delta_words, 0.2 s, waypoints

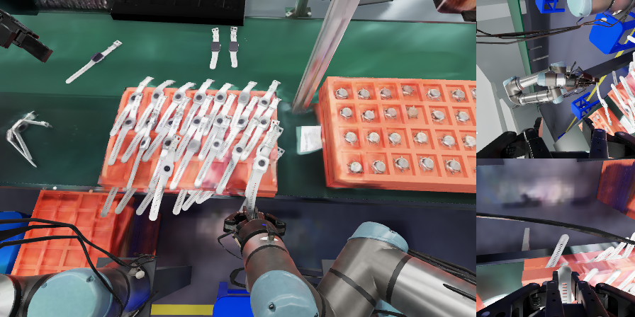R 23 596 109, -10 83 55, -99 -16 5, 21. L -291 244 270, 79 33 -51, -6 87 48, 59. Camera 710, -1 92 39, 100 1 0

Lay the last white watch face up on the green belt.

R left 50 up 50 tipaway 10 ccw 2 tipleft 13 close 21 L right 0 tipaway 0 close 1
